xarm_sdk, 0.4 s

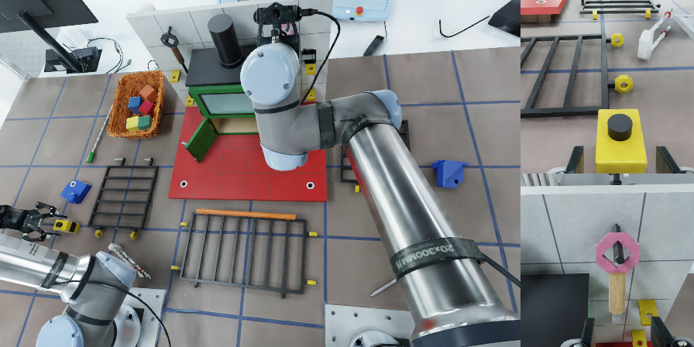R 669 -140 394, 77 -1 -64, 0 -100 1, 46. L 303 672 38, -2 -87 -49, -100 3 0, 59. Camera 160 -198 895, 37 18 -91, 7 -98 -16
right.set_servo_cartesian([668.6, -139.5, 393.9, 179.2, -50.5, 0.4])
right.set_gripper_position(443)
left.set_servo_cartesian([302.5, 672.1, 38.4, -179.9, -60.5, -91.7])
left.set_gripper_position(572)

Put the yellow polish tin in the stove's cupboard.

right.set_gripper_position(444)
left.set_servo_cartesian([302.6, 665.8, 36.3, -179.9, -60.5, -91.7])
left.set_gripper_position(177)
